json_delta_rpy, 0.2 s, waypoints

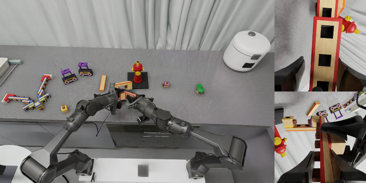R 265 50 205, 69 65 -32, -52 75 41, 27. L 285 93 181, 63 -55 -55, 68 3 74, 54. Camera -145 11 870, 55 1 -83, 3 -100 0

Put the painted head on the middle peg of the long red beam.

{"right": {"position": {"x": 6.5, "y": -9.9, "z": -2.8}, "rotation": {"roll": -2.1, "pitch": -0.9, "yaw": -3.0}, "grip": 0.00}, "left": {"position": {"x": 0.3, "y": 2.0, "z": 4.5}, "rotation": {"roll": 0.5, "pitch": -1.1, "yaw": -0.1}, "grip": 0.55}}
